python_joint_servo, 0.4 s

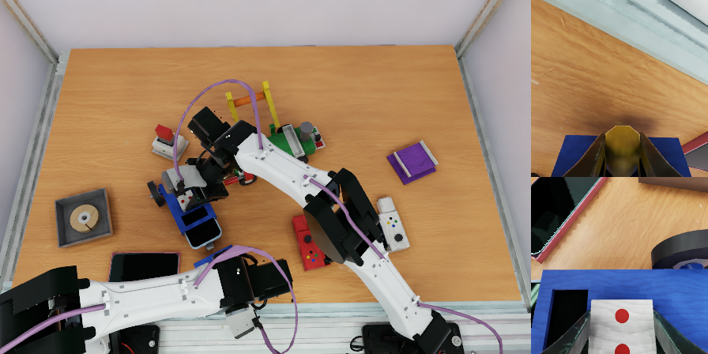R joints 45 145 125 -52 -44 -65, 296 166 55, -35 63 -69, 88 48 -1, 36. L joints -74 96 57 -56 -15 79, 118 73 49, 24 14 -96, -46 89 2, 20. Camera 0 -3 863, 40 -1 -92, -1 -100 1
right.servo_j([0.786, 2.539, 2.180, -0.903, -0.764, -1.138])
right.gripper.move(0.036)
left.servo_j([-1.284, 1.672, 1.000, -0.973, -0.269, 1.375])
left.gripper.move(0.020)

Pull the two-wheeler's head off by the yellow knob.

right.servo_j([0.786, 2.538, 2.179, -0.902, -0.765, -1.138])
right.gripper.move(0.021)
left.servo_j([-1.157, 1.460, 1.095, -1.268, -0.264, 1.342])
left.gripper.move(0.008)
